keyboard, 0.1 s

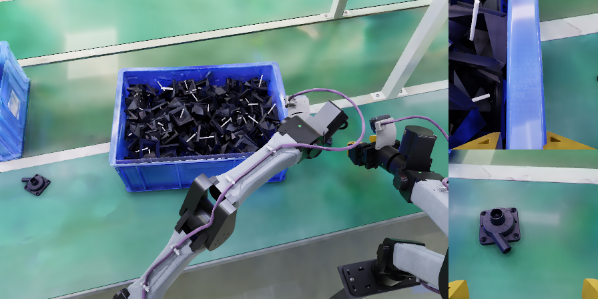R 381 791 532, -28 52 81, 95 1 32, 57. L 175 758 547, -7 69 72, 100 1 8, 16. Camera 909, 0 84 54, 100 0 0

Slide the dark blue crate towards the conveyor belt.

L> f3 x16
